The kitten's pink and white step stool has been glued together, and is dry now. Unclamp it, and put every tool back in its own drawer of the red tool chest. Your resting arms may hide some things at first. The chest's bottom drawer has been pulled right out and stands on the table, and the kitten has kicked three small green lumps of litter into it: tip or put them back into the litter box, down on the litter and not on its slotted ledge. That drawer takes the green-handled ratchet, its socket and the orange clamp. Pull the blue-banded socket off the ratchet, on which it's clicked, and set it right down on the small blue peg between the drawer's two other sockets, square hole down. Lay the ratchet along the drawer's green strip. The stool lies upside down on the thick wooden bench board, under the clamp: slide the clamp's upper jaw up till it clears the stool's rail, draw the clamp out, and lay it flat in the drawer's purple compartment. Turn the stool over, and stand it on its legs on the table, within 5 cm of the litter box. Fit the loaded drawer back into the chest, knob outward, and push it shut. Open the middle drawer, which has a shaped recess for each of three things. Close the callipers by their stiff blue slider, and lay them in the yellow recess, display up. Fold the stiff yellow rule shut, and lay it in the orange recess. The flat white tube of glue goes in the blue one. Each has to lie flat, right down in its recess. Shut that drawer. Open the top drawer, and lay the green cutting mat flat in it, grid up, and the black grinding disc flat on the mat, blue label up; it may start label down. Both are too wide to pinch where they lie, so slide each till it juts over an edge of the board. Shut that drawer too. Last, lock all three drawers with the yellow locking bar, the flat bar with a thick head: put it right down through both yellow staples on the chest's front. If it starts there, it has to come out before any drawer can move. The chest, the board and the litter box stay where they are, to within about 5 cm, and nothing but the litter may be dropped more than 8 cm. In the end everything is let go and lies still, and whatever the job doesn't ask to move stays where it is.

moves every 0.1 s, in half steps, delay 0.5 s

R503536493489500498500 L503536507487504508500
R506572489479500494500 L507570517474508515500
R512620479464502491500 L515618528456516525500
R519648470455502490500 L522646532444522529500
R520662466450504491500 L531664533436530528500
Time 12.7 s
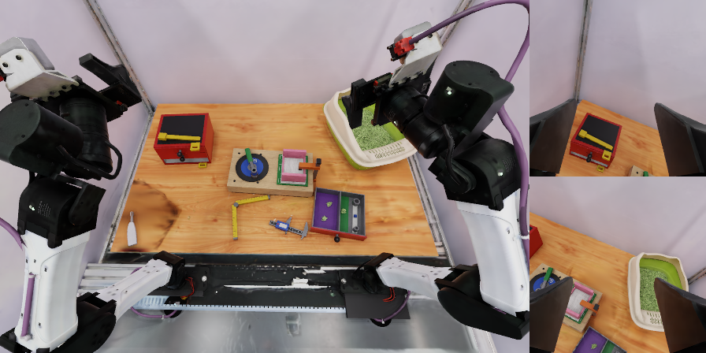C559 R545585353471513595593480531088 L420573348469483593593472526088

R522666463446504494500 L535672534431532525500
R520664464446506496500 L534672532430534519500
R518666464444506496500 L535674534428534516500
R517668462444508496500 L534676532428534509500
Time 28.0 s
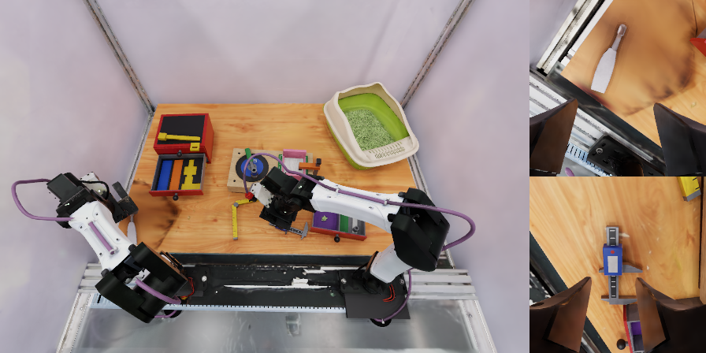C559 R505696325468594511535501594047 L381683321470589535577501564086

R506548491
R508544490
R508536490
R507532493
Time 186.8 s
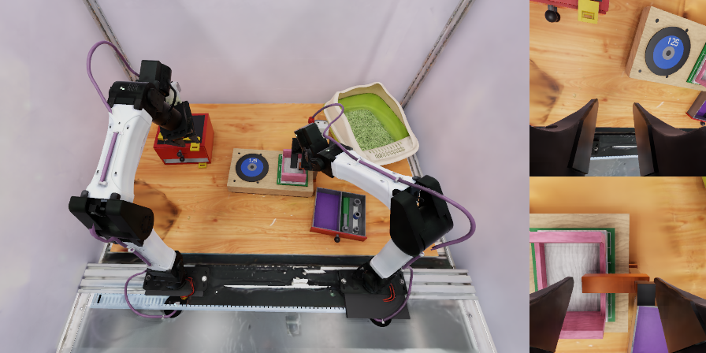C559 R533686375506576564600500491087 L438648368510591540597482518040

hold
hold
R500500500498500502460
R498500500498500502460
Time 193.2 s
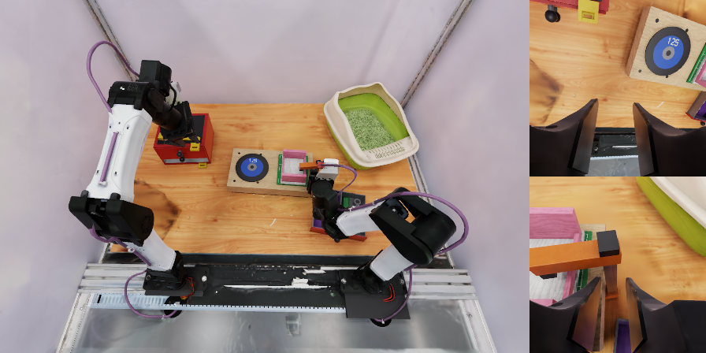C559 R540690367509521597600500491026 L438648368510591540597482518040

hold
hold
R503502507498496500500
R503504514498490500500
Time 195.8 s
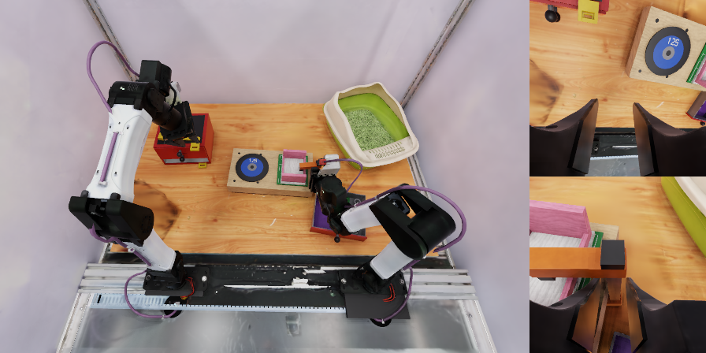C559 R539692371492523597600500508016 L438648368510591540597482518040

R516498501
R537498503
R543498502
R545498500
R532498496
R526498495
R524498496
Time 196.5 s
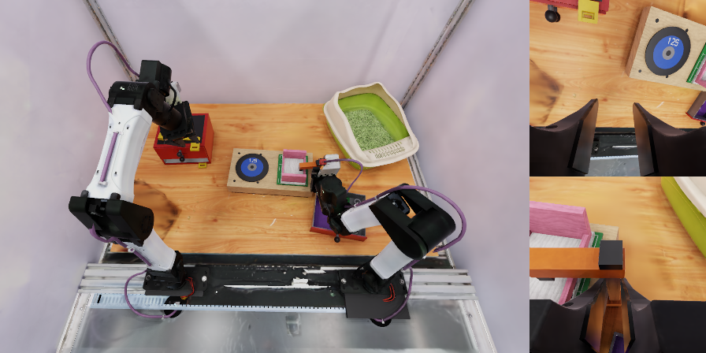C559 R540692372493522597600500507014 L438648368510591540597482518040

R526498495
R526498495
R526498495
R526498495
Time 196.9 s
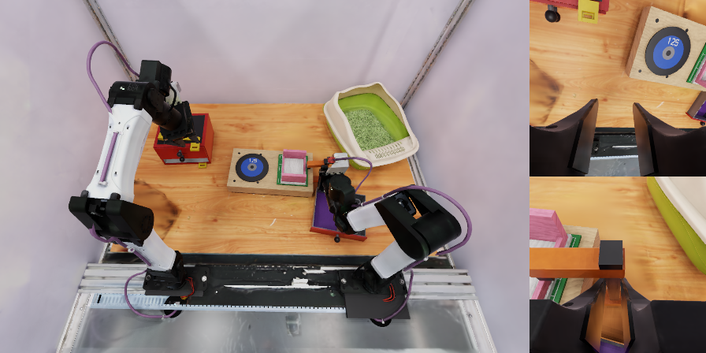C559 R547692372495523597600501505014 L438648368510591540597482518040

R526498495
R523492494
R519486494
R511472494
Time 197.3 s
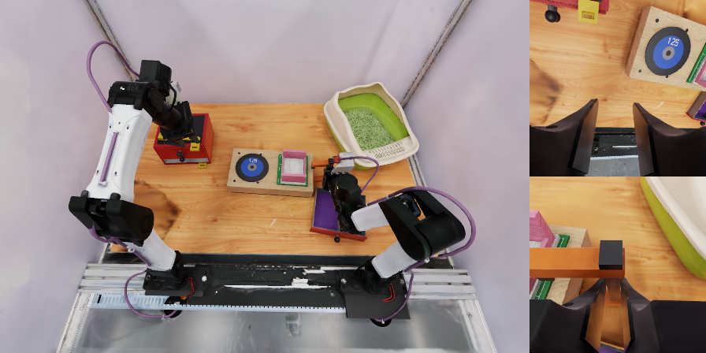C559 R551692373495523597600501505014 L438648368510591540597482518040

R505460495502494500490
R501452496500494500490
R502450498
R502452498494494501490
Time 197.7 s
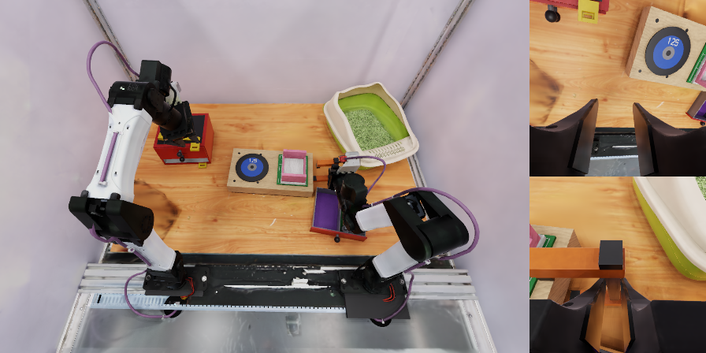C559 R556692373496523597600500504014 L438648368510591540597482518040

R500450498490494502490
R496468480466494502490
R491488463443492502490
R488502445421494504490
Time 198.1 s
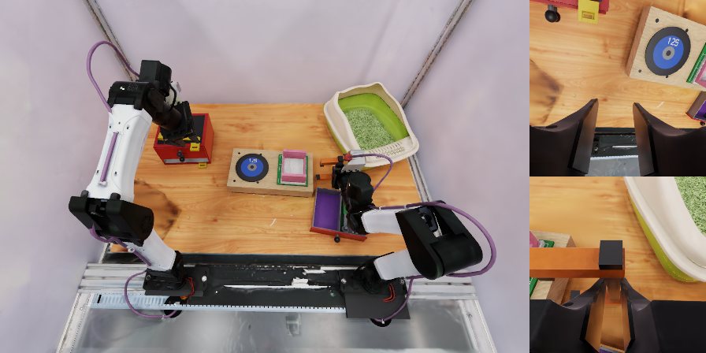C559 R557687372495523597600500505014 L438648368510591540597482518040

R488518427404496508490
R491548410392500508490
R495570395386504509490
R497588387381508508490
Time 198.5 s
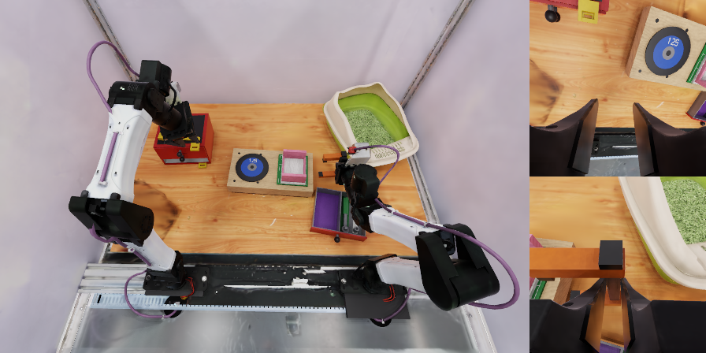C559 R558678371494530595600500506014 L438648368510591540597482518040

R496588381381512508490
R496578381385516507490
R493566385392520508490
R493562387393524506490
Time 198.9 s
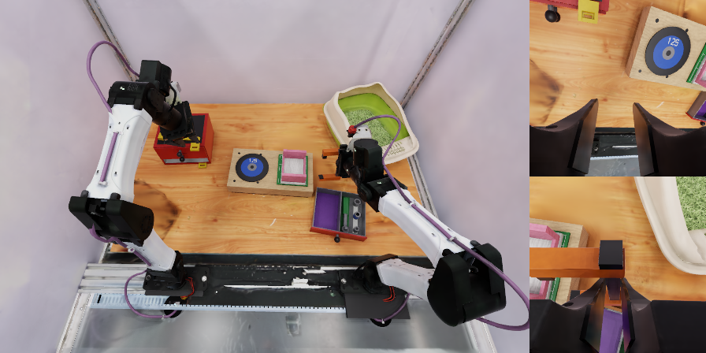C559 R556675367493562578600504506014 L438648368510591540597482518040

R495558385395528503490
R495550395405528503490
R494542403417526501490
R494518424442520503490
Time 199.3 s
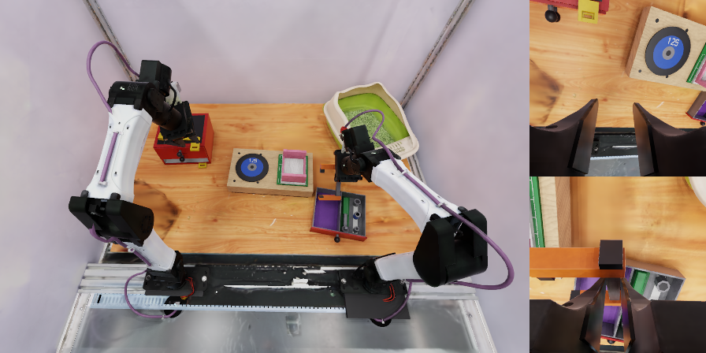C559 R555688357495593537600506498014 L438648368510591540597482518040

R494498444462514503490
R495484460478512504490
R496480468484510503490
R497482472484508503490
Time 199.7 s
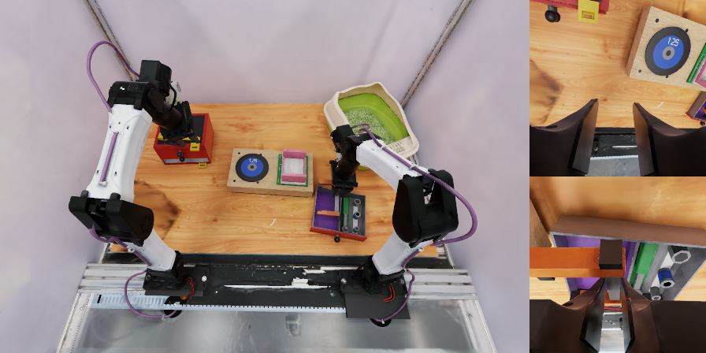C559 R555699347498600495599501486014 L438648368510591540597482518040

R497482472484508503490
R499484474486506503490
R500488478488504502490
R501494482492502500490
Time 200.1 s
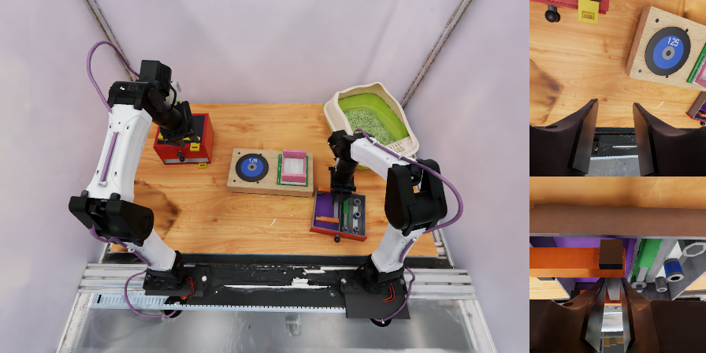C559 R555701344498599486599499483014 L438648368510591540597482518040

R500496488
R501498496
hold
hold
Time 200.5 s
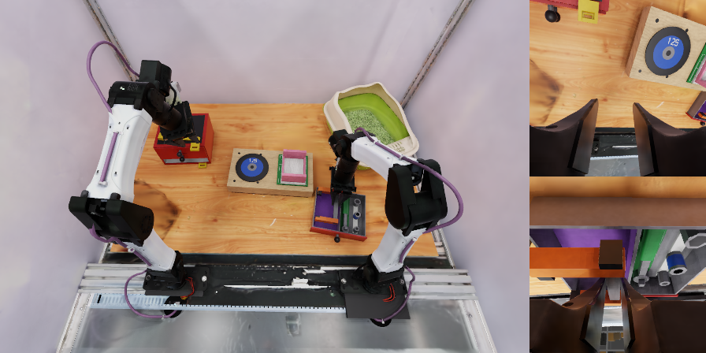C559 R554700342496598481598500480014 L438648368510591540597482518040

hold
R500506502
R500512502502496500490
R500518502
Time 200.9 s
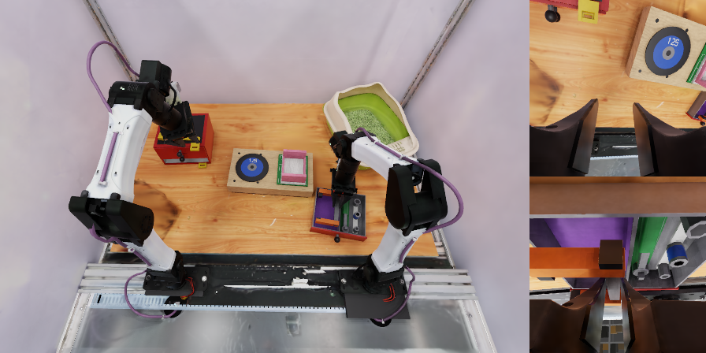C559 R554699340496598479598499479014 L438648368510591540597482518040

R500522500
R500522500
R502522498
R501518496
R503518495
R503518493
R503518493
R501514496
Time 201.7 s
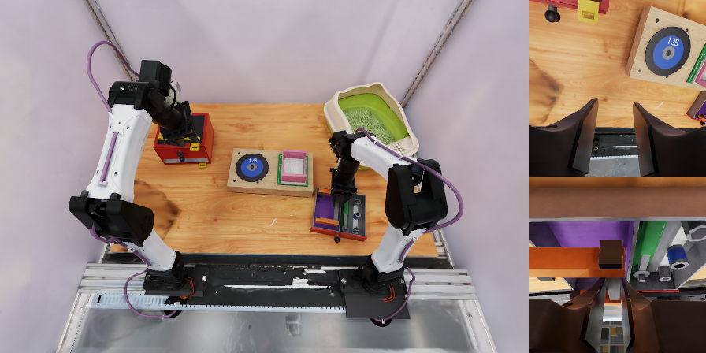C559 R554700341496598480598500479014 L438648368510591540597482518040

R502510500
R502506502
R502506500
R502504498
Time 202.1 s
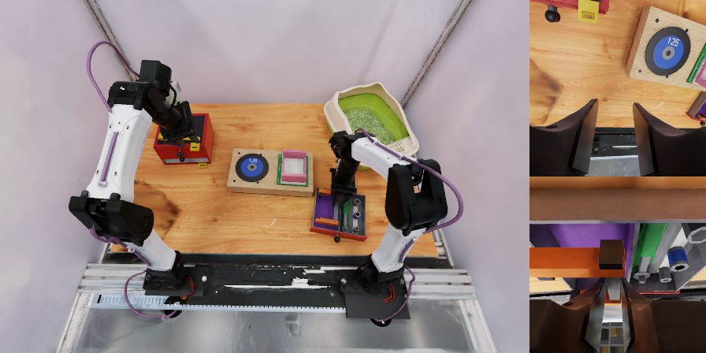C559 R554701341496598480598500479014 L438648368510591540597482518040

hold
hold
hold
hold
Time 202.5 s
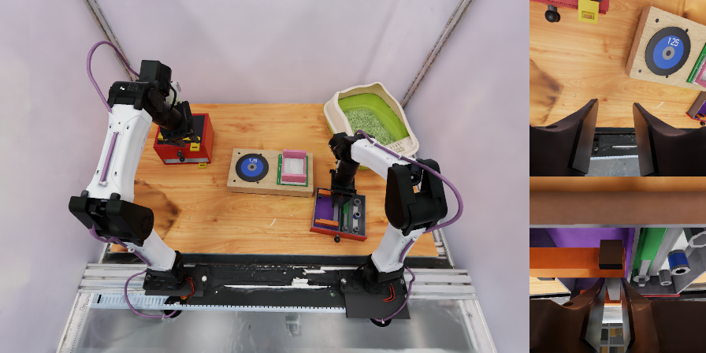C559 R554702341496598480598500480014 L438648368510591540597482518040

R500506498498498500490
R500514498
R502520498
R500524500
R501518504
R499516506
R499516506
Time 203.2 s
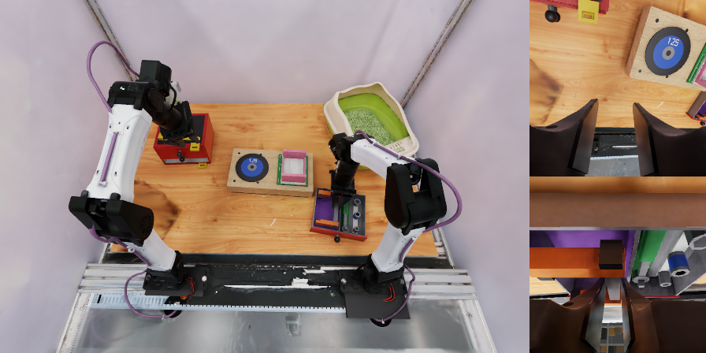C559 R554703340496598479598500481014 L438648368510591540597482518040

R499518504
R498520502
R498518502
R499512504
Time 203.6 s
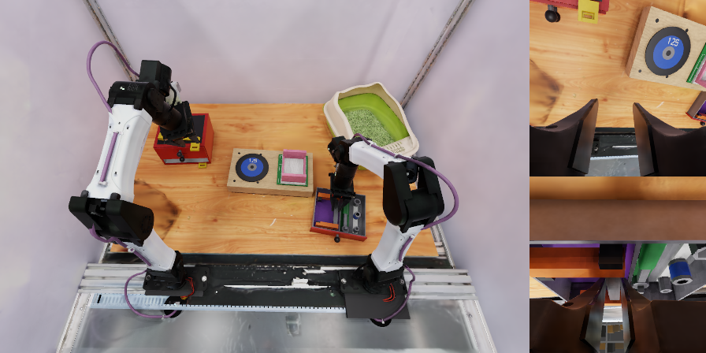C559 R555706340497597478598499481014 L438648368510591540597482518040

R498506502
hold
hold
hold
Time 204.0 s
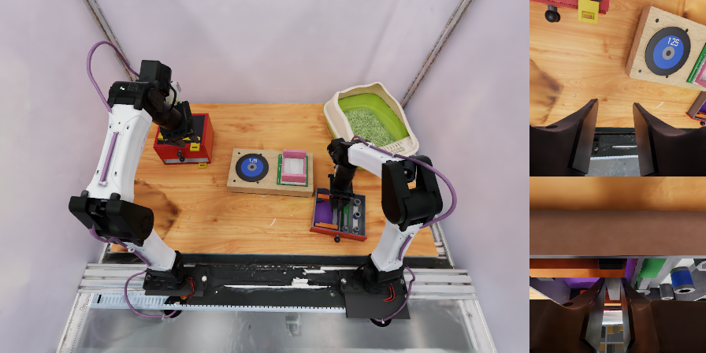C559 R555708340496598478598499481014 L438648368510591540597482518040

R500500502502500500514 L533512492501504504500
R500500502502500500506 L566522482501506508500
R500472502502500500505 L589532473502506510500
R502444500 L596530472506504511500
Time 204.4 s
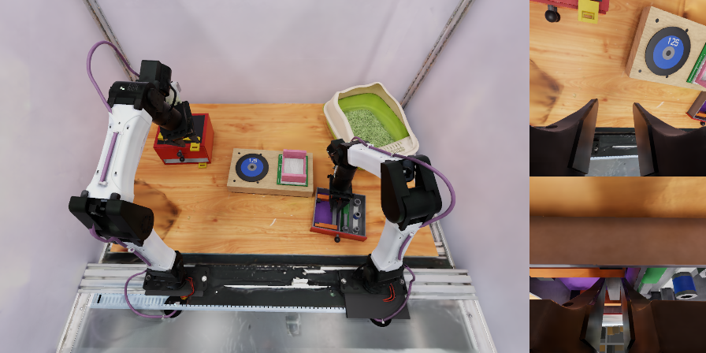C559 R554709340496598479598500481014 L438648368510591540597482518040

R510414500506500499500 L576518482512498510494
R515390505514500501500 L557512489514494510494
R518400507519500503510 L553512492514494510493
R519422503516500501510 L555516492512494510500
R528438497521502502514 L563518488514496510500
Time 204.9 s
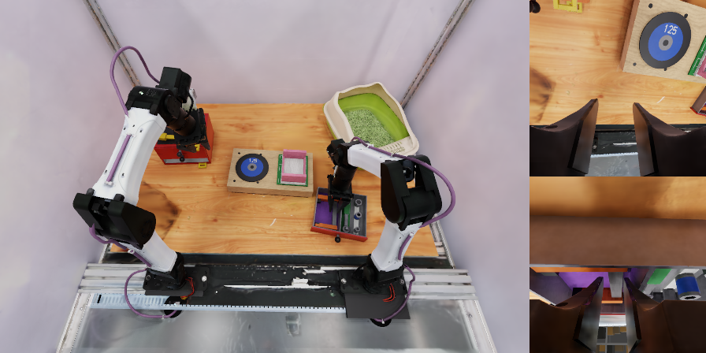C559 R554709339496597477598500481020 L451653363509593536598486510040

R536440497527502501508 L565520488514496510500
R540434499533502502509 L561522489512494510500
R542436496535500502505 L555522492512494510500
R534450498529498501516 L560528493512494510495
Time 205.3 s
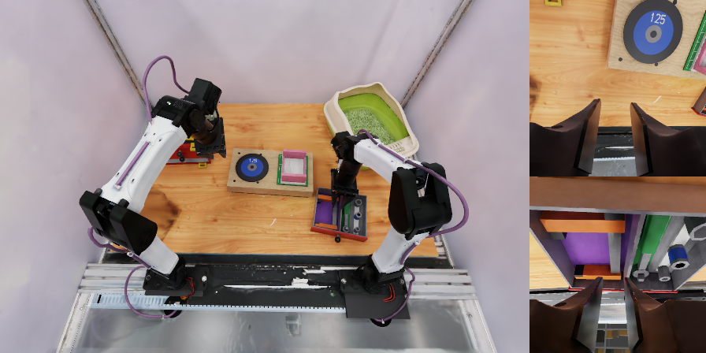C559 R555696340494599484598503482029 L461657360505592539599491508032

R530466496520498498514 L568538491512494512495
R536456495526500497510 L566540492510494512493
R544444494534500496500 L558536495510494510500
R540446495534500496515 L558534495514494510500
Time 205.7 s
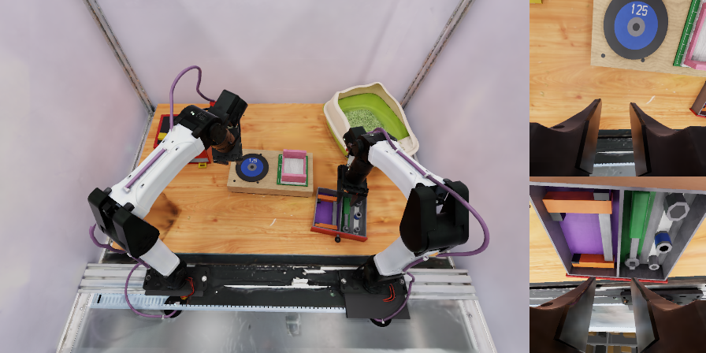C559 R560688339492600498598507480039 L472659357504590543600494504032

R529458501526500495515 L566532494516496509500
R531458500527500493513 L568530491516496509500
R542452498531502492500 L562528493516496507500
R544448498533502492512 L562524496518496507500
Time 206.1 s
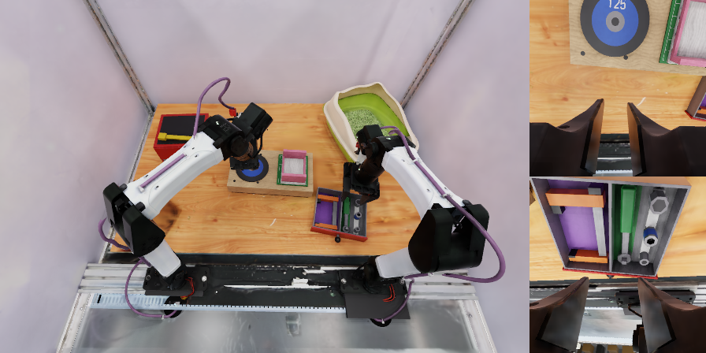C559 R564682338491599508598510481053 L483663353501589546600498501025

R537450501531500492510 L573518497521496504500
R531456502529500491515 L575514496523498502493
R533458504527500491508 L571512499521498502493
R557424500545504481506 L569510499522498500495
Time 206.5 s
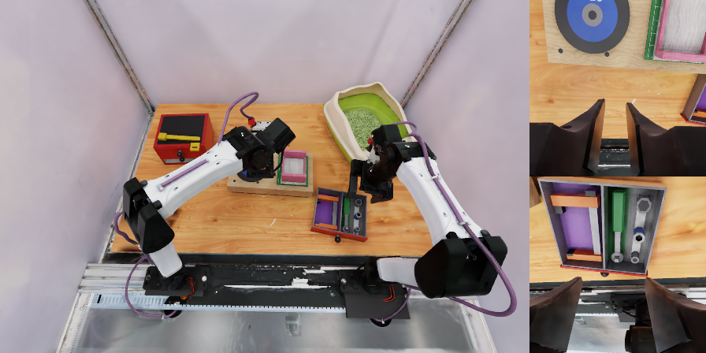C559 R569676336493598520598511482069 L493669350498587549600503499025

R577394498562506474500 L575508500524498500500
R579386497566506469500 L577510496524498500500
R572390505563504468500 L574512494522498500500
R548422517544500475500 L592518491526500499500
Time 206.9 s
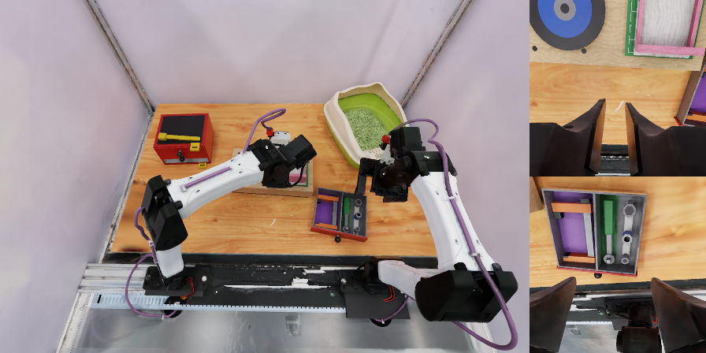C559 R573669335495594534598511483086 L503674346497584554600506496018

R529444525529498482500 L614524487532502498500
R516462530519496490500 L636532479536506495500
R509464529517498493500 L647538471537508493500
R509464529517498495500 L647536471539508491500
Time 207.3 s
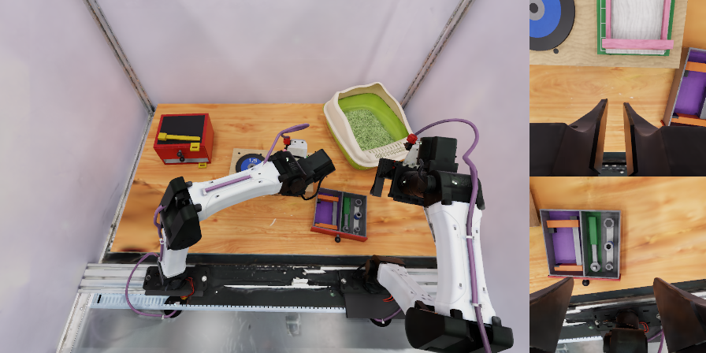C559 R583656330507582557598506480086 L514678344498581559600507493018

R509464529519500494500 L646530477540506486500
R507466525517500495500 L625520485538504485500
R506474519513500495500 L604514489534502487500
R502484510508500499500 L559500499527498491500
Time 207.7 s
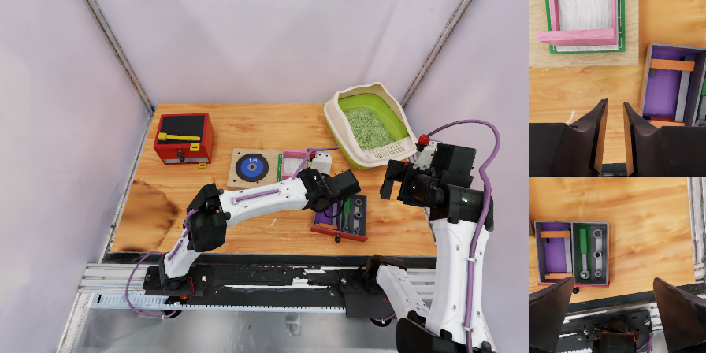C559 R586654330511579561598502481086 L533686339502574567599508487018

R501492504 L530484511521496494500
L507480513516496499500
L501478514514496499500
R499504496 L502482512512496500500
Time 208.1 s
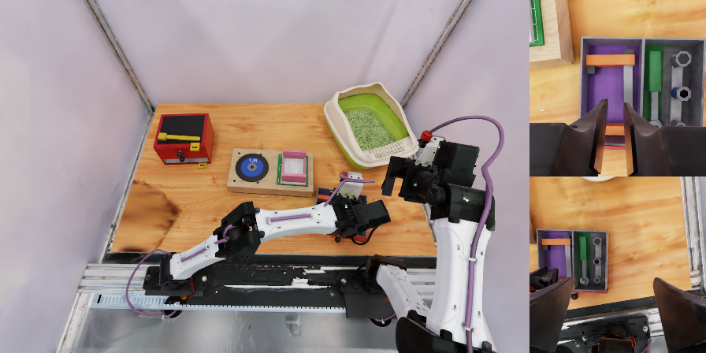C559 R587651333512574566598501481086 L555694333511564576598505482018

R499504496 L500484510510496500500
R499504496 L500488508508498500500
R500504498 L499496504506498501500
R498502498 L498504500
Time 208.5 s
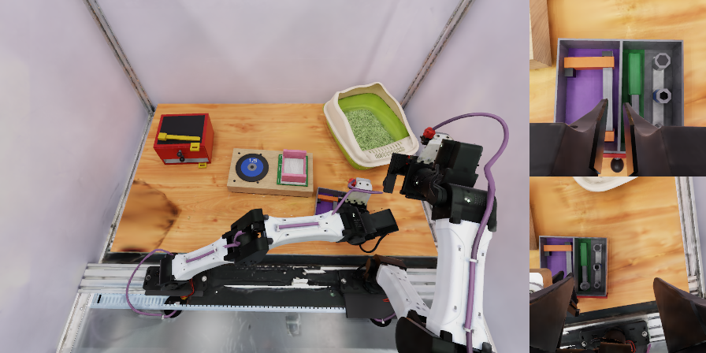C559 R587649334513573568598501481086 L558694333513560579598503482018

R498504498 L498506498
R498502498 L499508496
R498502498 L499508494
R498502498 L499510494
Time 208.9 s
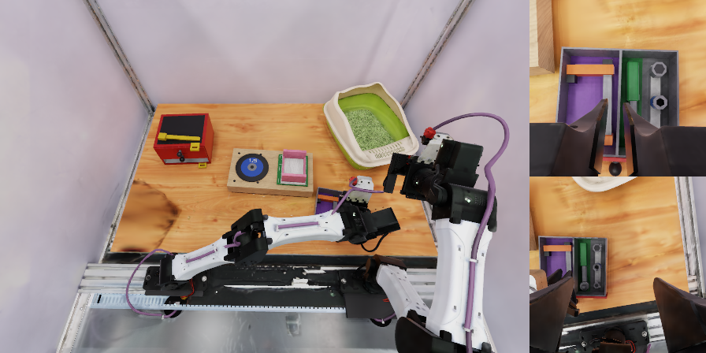C559 R587649334513573567598501480086 L559691335512557581599503483018

R498502498 L499510494
R498502498 L497510496
R498502498 L498508498
R498502498 L498506500
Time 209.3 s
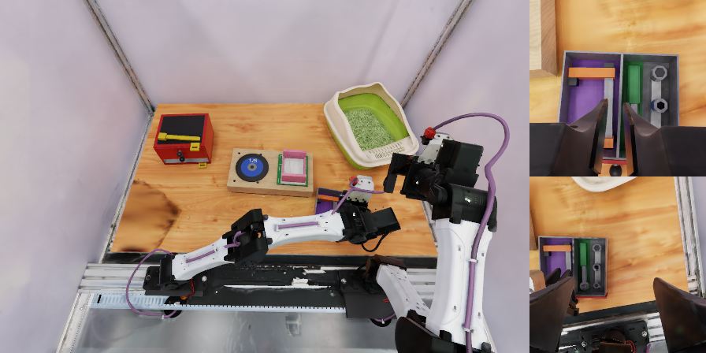C559 R587649334513573567598501481086 L559691335512556582599503484018

hold
hold
hold
L502520498
L504540497498502500500
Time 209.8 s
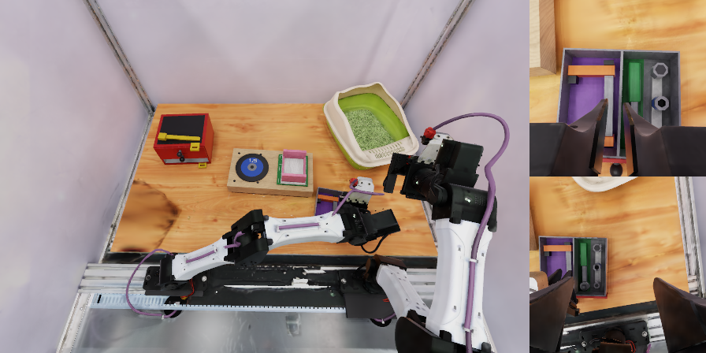C559 R587649333513573567598501481086 L559692334512556582599504483018

L504538497
L507536497
L513526495499504494500
L513528495499504494500
L511526494
L515512495499504494500
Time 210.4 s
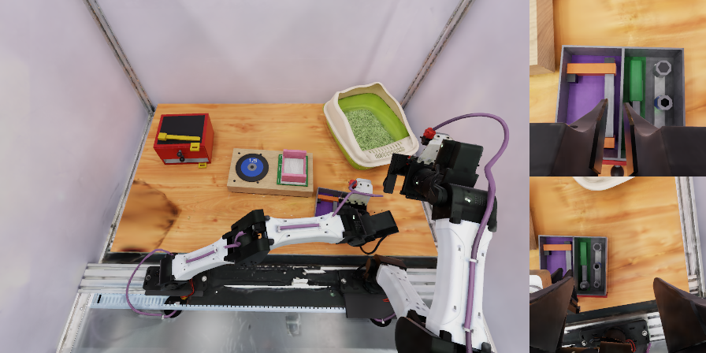C559 R587650333513573567598501481086 L558697334510557582598506483018

L511516494497504496500
L509520494496504499500
L509522492496504499500
L511522492496504499500
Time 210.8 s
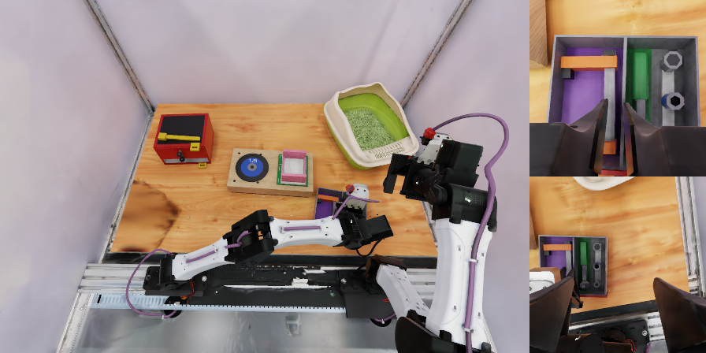C559 R587650333513573567598501481086 L558701334511556582598505483018

L509522492496504499500
L509516492496504499500
L506512491496504499500
L509506492496504499500
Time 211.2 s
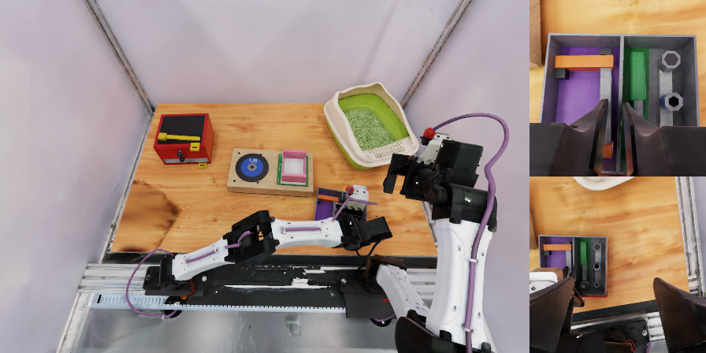C559 R587650333513573567598501481086 L559703334512555582598505483018

L507506493496504499500
L507504493496504499500
L507504493496504499500
L507504493
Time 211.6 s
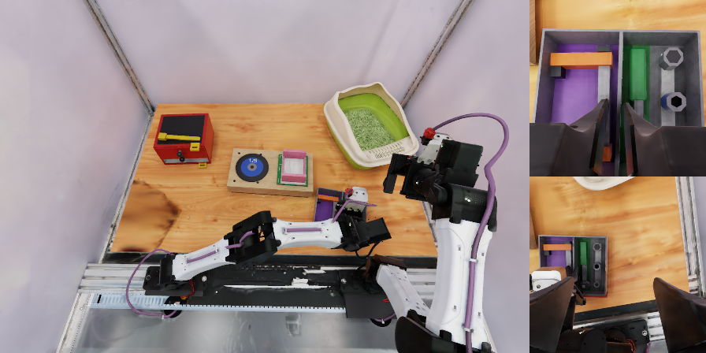C559 R587650333513573567598501481086 L559706334512555583598505483018

L505504493
L503502495
L503502495
L503502495
